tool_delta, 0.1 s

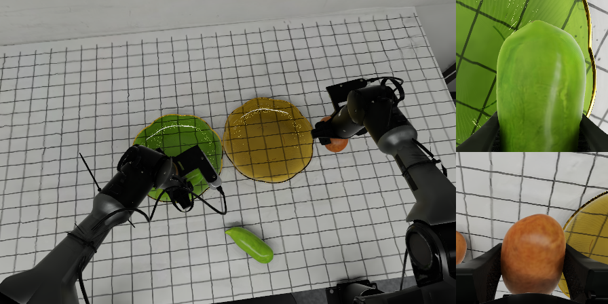R 268 677 277, 7 99 14, -96 10 -25, 59. L -110 685 156, 9 99 10, 52 4 -85, 39. Camera 776, 0 95 32, 100 0 0

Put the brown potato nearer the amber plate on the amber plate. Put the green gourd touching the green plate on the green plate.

R472568498502501505494 L513431505500500498494
